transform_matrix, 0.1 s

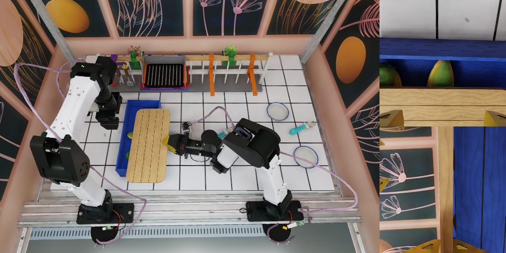R 240 89 88, 21 98 -5, -3 -5 -100, 6. L 293 263 187, 2 0 -100, 100 -1 2, 49. Camera -164 1 945, 48 0 -88, -1 -100 0
right matrix: 0.977 -0.031 0.212 0.240 -0.214 -0.049 0.976 0.089 -0.020 -0.998 -0.054 0.088; gripper: 0.006
left matrix: 0.007 1.000 0.020 0.293 1.000 -0.006 -0.003 0.263 -0.003 0.020 -1.000 0.187; gripper: 0.049

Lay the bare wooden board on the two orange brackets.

right matrix: 0.946 0.014 0.324 0.227 -0.323 -0.032 0.946 0.071 0.023 -0.999 -0.026 0.130; gripper: 0.000
left matrix: 0.012 1.000 -0.001 0.288 1.000 -0.012 0.000 0.268 0.000 -0.001 -1.000 0.195; gripper: 0.050
